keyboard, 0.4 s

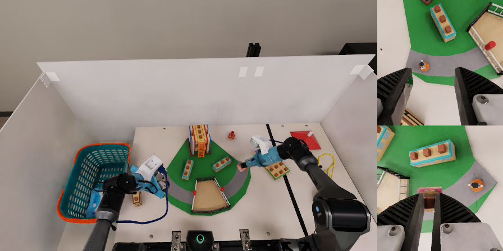R 238 787 404, -51 84 16, 81 41 43, 12. L -126 749 324, 37 82 43, 75 1 -66, 49. Camera 905, -1 78 63, 100 1 0

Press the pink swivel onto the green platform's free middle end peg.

R> d44 f7 w3 i1 l5 x12 L> a16 f9 s5 k3 q8
